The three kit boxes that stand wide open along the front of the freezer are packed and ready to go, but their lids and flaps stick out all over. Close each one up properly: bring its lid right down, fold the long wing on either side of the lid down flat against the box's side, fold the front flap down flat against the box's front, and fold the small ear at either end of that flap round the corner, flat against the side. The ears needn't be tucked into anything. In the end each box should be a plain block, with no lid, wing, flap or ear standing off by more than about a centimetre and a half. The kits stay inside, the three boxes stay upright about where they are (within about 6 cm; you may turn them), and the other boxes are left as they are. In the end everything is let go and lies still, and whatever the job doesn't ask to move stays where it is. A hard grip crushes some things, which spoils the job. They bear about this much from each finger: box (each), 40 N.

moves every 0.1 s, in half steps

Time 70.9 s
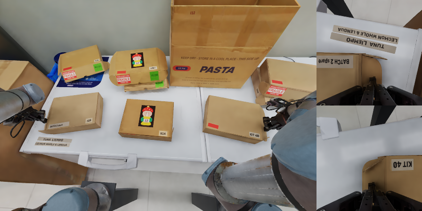C559 R626674314493600502404493526000 L337675330508600501401508486000

R488532503505500520500 L510530503503500480500
R476522507509500527500 L524522505504500472500
R467516508508500533500 L532514506504500466500
R473510509508500529500 L528510504504500470500
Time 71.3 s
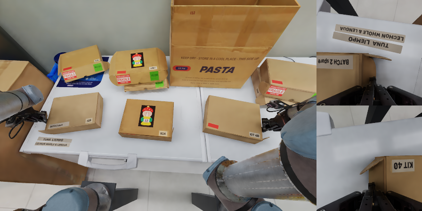C559 R624678314483598505405483526000 L339678331518598502403518486000

R482506507507500522500 L520506503503500476500
R497460486500500500500 L503460484500500500500
R506418466493500478500 L490418465497500522500
R502390430490500461500 L488390431494500540500
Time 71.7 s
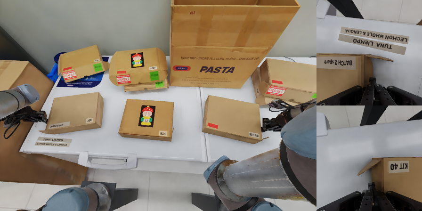C559 R623674313481598506405480526000 L340674329520598503403521486000

R496376402487500451500 L492376401493500550500
R487412403490500461500 L497410404494500542500
R487450415492500471500 L501448418496500530500
R488486433495500484500 L502484434499500516500
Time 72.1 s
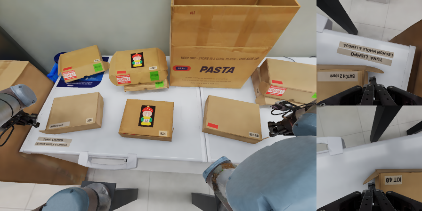C559 R622662303498600501404497526000 L339663319503600500401503486000

R489508445496500492500 L503508448500500508500
R491520453 L502520458
R490526457 L502524460
R492528459 L502526462
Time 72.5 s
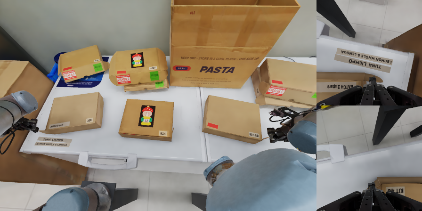C559 R621664297500600500404500526000 L340665313501600500401501486000

R492528461 L502526464
R496534472 L501532474
R497540482 L501538482
R499544490 L499542490
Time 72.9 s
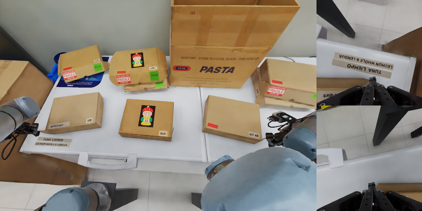C559 R620668293501600500404500526000 L340668310501600500401501486000

R500548496 L498548496
R500550498 L498550498
R500550498 L498550500
R500538500 L498538500
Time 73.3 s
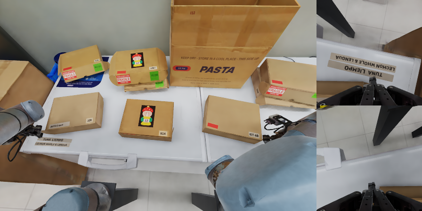C559 R620674293501600500404500526000 L340674310501600500401501486000

R503528510502500506500 L497528510500500494500
R505520522503500512500 L499520522501500488500
R506514534505500516500 L498514534503500484500
R510510543507500520500 L498512542503500480500
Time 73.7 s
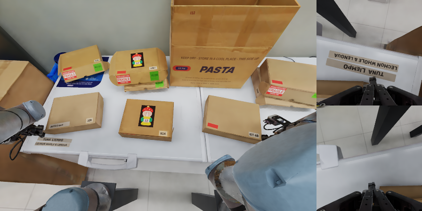C559 R621677295497600501404496526000 L339677312504600500401504486000

R509508545507500520500 L497510544503500478500
R505506546507500522500 L501508546503500478500
R499506548507500522500 L507506546503500478500
R493504548505500522500 L513506547503500478500
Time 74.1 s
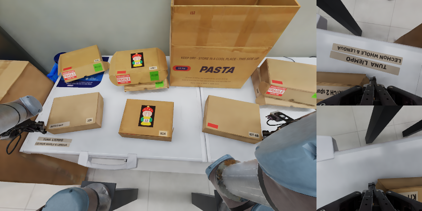C559 R621678300488599504404487526000 L340678317513599502402513486000

R489504547505500522500 L517504545503500478500
R487504547505500520500 L520504543503500478500
R488502541505500518500 L516502537503500480500
R490502529505500514500 L512502527501500484500
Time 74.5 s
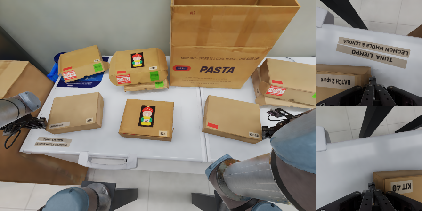C559 R620678305479598506406479526000 L342678322522598503403522486000

R495500520503500512500 L507502516501500488500
R508458506498500492500 L492458508498500508500
R522414499493500474500 L476414501497500526500
R524416495493500474500 L476416499496500528500
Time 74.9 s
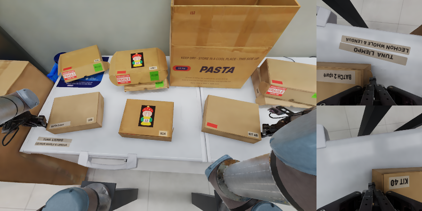C559 R620674307480598506406480526000 L341675324521598502403521486000

R520432497493500478500 L480430499497500522500
R512458499497500486500 L488458499499500514500
R506478500498500492500 L494478500500500508500
R504488500 L498488500
